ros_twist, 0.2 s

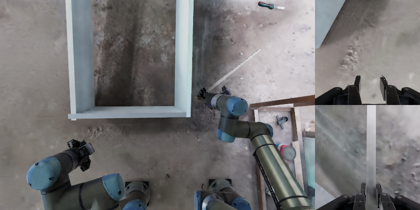R 561 -120 79, 25 16 -95, -76 -57 -30, 20. L 291 470 220, -1 0 -100, -86 -50 0, 37. Camera 444 188 993, 8 -6 -100, 0 -100 6

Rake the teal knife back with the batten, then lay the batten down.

right_twist: {linear: {x: 0.289, y: -0.052, z: 0.013}, angular: {x: 0.09, y: -0.11, z: 0.01}}
right_gripper: {position: 0.000}
left_twist: {linear: {x: 0.000, y: 0.000, z: 0.000}, angular: {x: 0.00, y: 0.00, z: 0.00}}
left_gripper: {position: 0.036}
